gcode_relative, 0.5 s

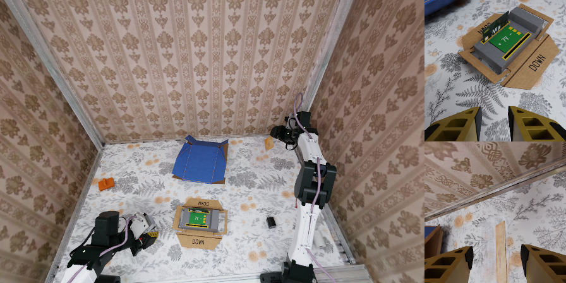R 604 -408 153, 68 26 -68, -13 -87 -47, 45. L 183 177 118, 42 -67 -61, -85 -53 0, 26. Camera -89 -35 896, 67 -4 -74, -7 -100 -1

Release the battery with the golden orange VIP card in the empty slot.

T1 G91 G1 X1.0 Y3.8 Z-19.4 A5.4 B-0.6 C0.2 S45.4
T2 G91 G1 X0.0 Y0.0 Z0.0 A0.0 B0.0 C0.0 S26.0
